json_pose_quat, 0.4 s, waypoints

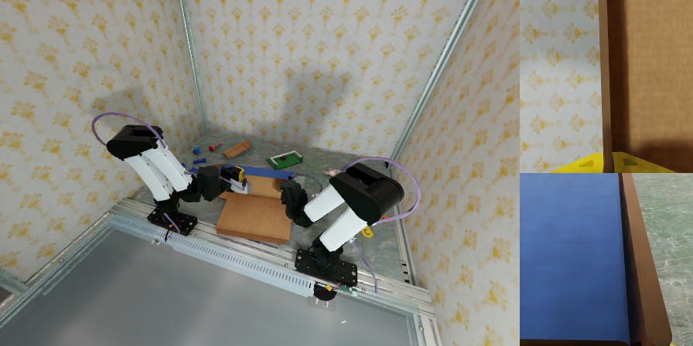R 252 -140 92, 93 15 -34, 16 -99 0, 15. L 219 85 161, 95 -31 -7, -8 -1 -100, 2. Camera -395 -209 710, 73 25 -64, 32 -95 0
{"right": {"position": [0.252, -0.140, 0.092], "rotation": [0.045, -0.815, -0.065, -0.574], "gripper": 0.015}, "left": {"position": [0.219, 0.085, 0.161], "rotation": [0.391, -0.442, 0.585, -0.557], "gripper": 0.002}}

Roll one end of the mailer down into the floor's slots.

{"right": {"position": [0.252, -0.141, 0.094], "rotation": [0.040, -0.815, -0.063, -0.575], "gripper": 0.011}, "left": {"position": [0.219, 0.087, 0.161], "rotation": [0.391, -0.440, 0.588, -0.555], "gripper": 0.000}}
